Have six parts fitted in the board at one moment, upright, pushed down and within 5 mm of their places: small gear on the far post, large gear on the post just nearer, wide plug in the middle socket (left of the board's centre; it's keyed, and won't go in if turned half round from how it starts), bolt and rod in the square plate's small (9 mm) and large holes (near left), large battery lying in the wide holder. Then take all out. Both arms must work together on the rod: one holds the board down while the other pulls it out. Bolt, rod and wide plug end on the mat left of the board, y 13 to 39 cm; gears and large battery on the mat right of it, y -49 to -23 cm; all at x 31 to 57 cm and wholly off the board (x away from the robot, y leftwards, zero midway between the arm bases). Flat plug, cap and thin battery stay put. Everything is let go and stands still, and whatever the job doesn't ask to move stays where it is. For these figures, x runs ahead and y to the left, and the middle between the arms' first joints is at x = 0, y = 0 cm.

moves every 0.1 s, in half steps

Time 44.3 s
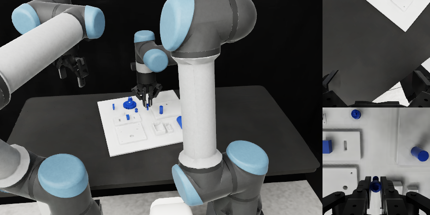C535 R490682512502600496596499530011 L432628470499600501581501441085

R426532389
R442546416498500499490
R461560444
R474570465
R485566478
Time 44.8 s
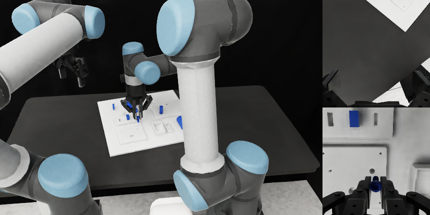C535 R482688500503600495595499530011 L432628470499600501581501441085

R492558488
R496542494
R497528497
R498516499
R498510499
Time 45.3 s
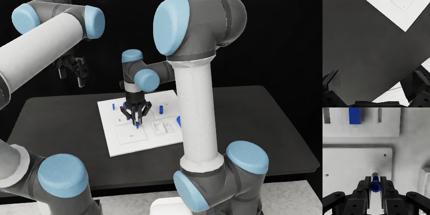C535 R481694499503600495595499530011 L432628470499600501581501441085

R498506499
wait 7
R502502501
hold
R502504501
R502506501
R502506501
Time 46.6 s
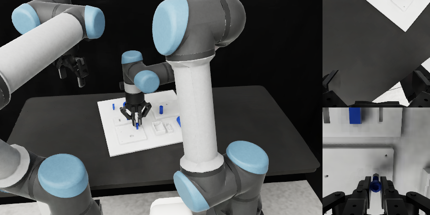C535 R481695499503600495596499530011 L432628470499600501581501441085

R499508502
R499508502
R498508504
R500510504
R501510503
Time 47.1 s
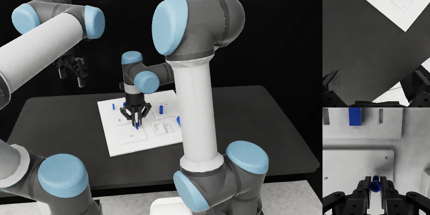C535 R481696499503600495596499530011 L432628470499600501581501441085

R500508500
R500504500
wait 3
R501504498507500503490
R501506498513500506490
R501508498513500506490
